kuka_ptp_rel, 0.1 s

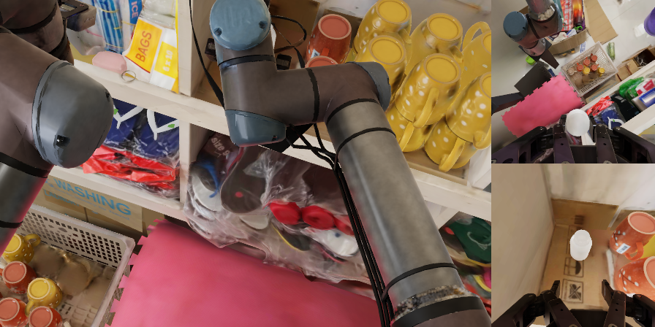R joints 103 -81 87 -123 -103 202, 629 -57 80, 46 -11 -88, -20 -98 2, 69. L joints 61 -99 74 -65 -90 22, 406 208 211, 0 0 -100, 77 64 0, 37. Camera 8 -2 854, 48 -6 -88, 3 -100 8

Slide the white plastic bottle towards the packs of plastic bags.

R: PTP_REL {A1 -0.04, A2 0.09, A3 -0.06, A4 0.01, A5 0.06, A6 -0.04}
R: GRIP(70.0)
L: GRIP(0.0)
